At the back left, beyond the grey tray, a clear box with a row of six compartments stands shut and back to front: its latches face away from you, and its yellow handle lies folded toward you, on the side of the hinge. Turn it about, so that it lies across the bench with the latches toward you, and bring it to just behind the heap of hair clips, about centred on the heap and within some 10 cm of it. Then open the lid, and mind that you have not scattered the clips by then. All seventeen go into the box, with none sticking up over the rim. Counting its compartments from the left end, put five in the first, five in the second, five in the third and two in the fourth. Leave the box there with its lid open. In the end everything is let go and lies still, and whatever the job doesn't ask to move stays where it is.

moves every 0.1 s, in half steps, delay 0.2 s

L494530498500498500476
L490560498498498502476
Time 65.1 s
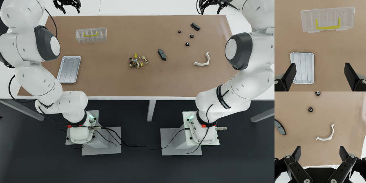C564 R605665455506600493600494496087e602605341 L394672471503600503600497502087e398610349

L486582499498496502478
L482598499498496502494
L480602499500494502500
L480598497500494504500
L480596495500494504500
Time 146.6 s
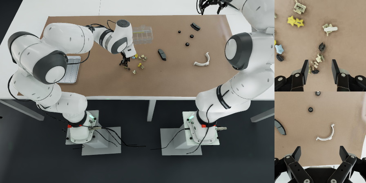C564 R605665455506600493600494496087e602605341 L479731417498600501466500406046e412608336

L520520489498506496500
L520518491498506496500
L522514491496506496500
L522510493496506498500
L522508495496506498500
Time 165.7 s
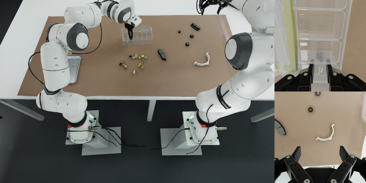C564 R605665455506600493600494496087e602605341 L483737482501600500510500401025e417636387

L496496498
L496498498
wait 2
L498480498
L498460498
L498442498
L498432496
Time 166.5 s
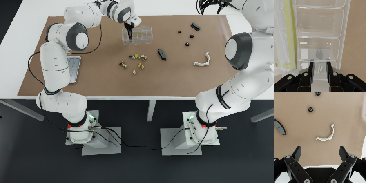C564 R605665455506600493600494496087e602605341 L483736482500600500510500401025e417635386

L502428496
L506428496
L513452465494514496513
L519474433494530496513
L519492427492532494511
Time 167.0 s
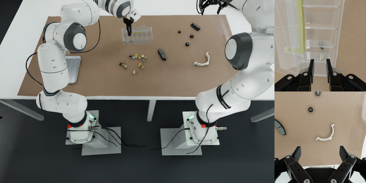C564 R605665455506600493600494496087e602605341 L481724482498600503510503401026e416631383

L515500409492538494500
L508500404494542492500
L505500418494538492500
L503498412496540492500
L507496408496542492500
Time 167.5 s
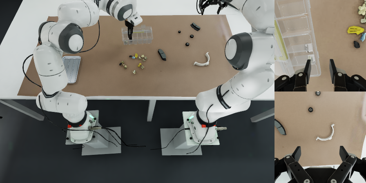C564 R605665455506600493600494496087e602605341 L484723470497600501490501400038e415625377

L509496418496536492500
L509496412496540494500
L511494408496542494500
L509494422498538492500
L509494416498540492500
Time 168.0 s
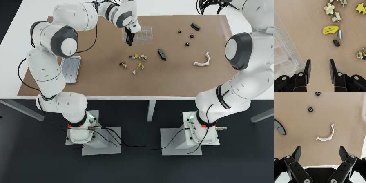C564 R605665455506600493600494496087e602605341 L485723455497600501467500405038e414619367

L509494412498542492500
L509494422498538494500
L511492418498540494500
L513492411498542494500
L513492425498538492500
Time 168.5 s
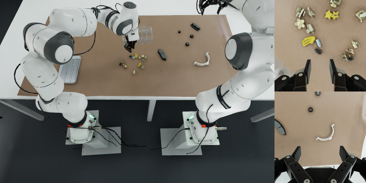C564 R605665455506600493600494496087e602605341 L486724440497600500446499416038e413613357

L511492420500540494500
L511492414500542494500
L513490425500538494500
L513490419500540494500
L517490413500544494500
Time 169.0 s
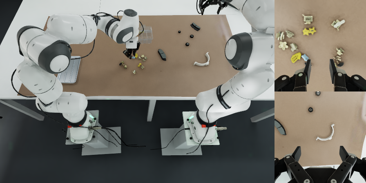C564 R605665455506600493600494496087e602605341 L487724426497600500427498431038e413610346

L519490423500538494500
L521492415500542494500
L521494413500544494500
L521496427500538494500
L520508439502532494500
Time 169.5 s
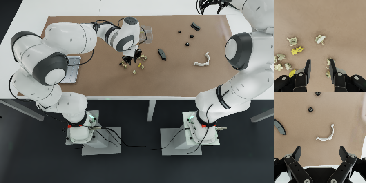C564 R605665455506600493600494496087e602605341 L488725412497600499413497450038e414608335

L518518451502526492500
L520524457500522492500
L519518467498516492500
L519516477498512494500
L521514483498508494500
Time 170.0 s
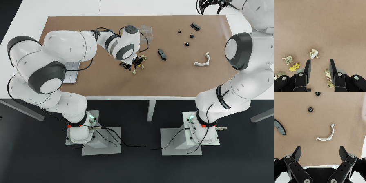C564 R605665455506600493600494496087e602605341 L488728403497600501407498464038e413608329

L523514485498508494500
L526516487498508494500
L526518489498506494500
L528518491498506494500
L528520493496506494500
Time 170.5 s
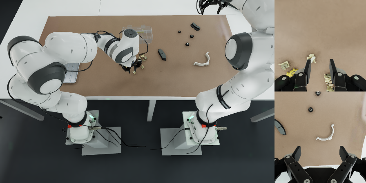C564 R605665455506600493600494496087e602605341 L487732401497600501406498466038e413608329

L530518493496506494500
L530514495496506494500
L532512495496506494500
L532508495496506494500
L532508495496506494500
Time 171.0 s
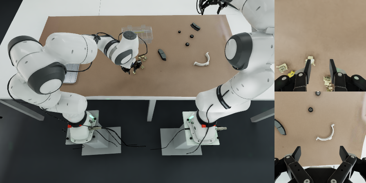C564 R605665455506600493600494496087e602605341 L487734400498600502406498466038e413608329

L532508497496506494500
L532508495496506494500
L532506495496506494500
L532506495496506496500
L532506495496506496500
L532506495496506496500
L532506497496506496500
L530506497496506496500
L528506499496504496500
L526504501496504496500
L524502503496504496500
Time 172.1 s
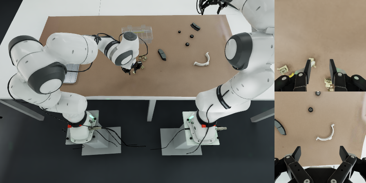C564 R605665455506600493600494496087e602605341 L487734400498600502406499467038e414608329

L524500503496504496500
L524500503496504496500
L524500503496504496500
L524500503496504496500
L524500503496504496500
L522500503496504496500
L516502501
L508502502
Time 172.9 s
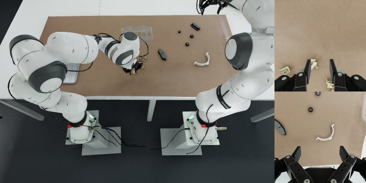C564 R605665455506600493600494496087e602605341 L489734400499600501405499467038e414608330

hold
hold
hold
hold
hold
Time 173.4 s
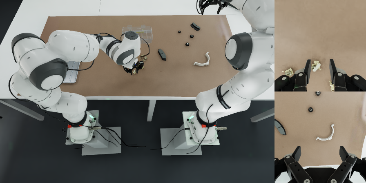C564 R605665455506600493600494496087e602605341 L491735400500600500405500468038e414608332

hold
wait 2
L500516500
L500530500
L500540500
L498538498
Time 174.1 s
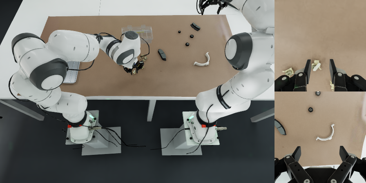C564 R605665455506600493600494496087e602605341 L491735400500600500405500469038e414608333

L496538498
L496534498
L496532498
L496530498
L496530498
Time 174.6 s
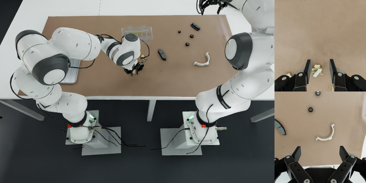C564 R605665455506600493600494496087e602605341 L491740400501600499405500470038e415609338

L496530498
L496528498
L496522496
L496516496
L496512498
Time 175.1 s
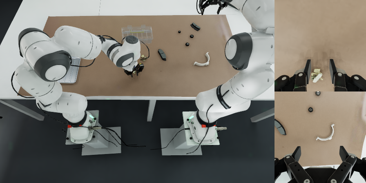C564 R605665455506600493600494496087e602605341 L491744400501600499405500470038e415609341

L494508498
L494508498
L494508498
L494508498
L494508498
L494508498
L496508498
L498506498
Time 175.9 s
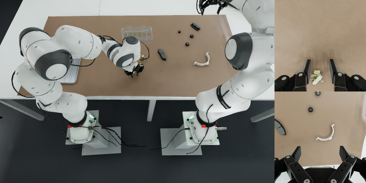C564 R605665455506600493600494496087e602605341 L491745400500600499405500470038e415609342

hold
hold
hold
L500500498500500500462
L500500498500500500462
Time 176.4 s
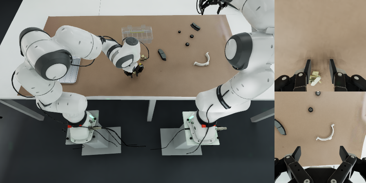C564 R605665455506600493600494496087e602605341 L491745400500600500405500469038e415609342

L500500500500500500464
L500500500500500500480
L500500500500500500495
hold
hold
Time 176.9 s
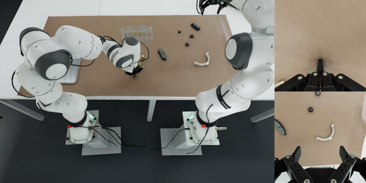C564 R605665455506600493600494496087e602605341 L491745400500600500405500469000e415609342

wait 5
L500464500
L500426500
L500406498500484500500
L496392498502470502500
L490392498502460502500
L486398497502452502500
L486418497502450502500
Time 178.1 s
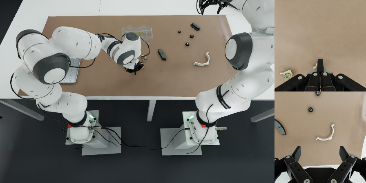C564 R605665455506600493600494496087e602605341 L492737401501600499408500460000e415609337

L486434497500448500500
L488448496498448500500
L486456499498448498500
L488458500498448498500
L488460500498448498500
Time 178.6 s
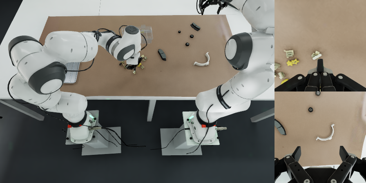C564 R605665455506600493600494496087e602605341 L491727403500600501425501434000e414608329

L488458500498446500500
L488458500498446500500
L490456500498448500500
L490458498498448500500
L490458498498448500500
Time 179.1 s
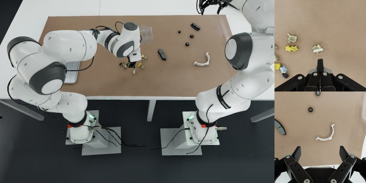C564 R605665455506600493600494496087e602605341 L490724406500600501452501412000e414608328

L492458496498448498500
L492458496498448498500
L490458496498448500500
L492462492498464500500
L494468488498480500500
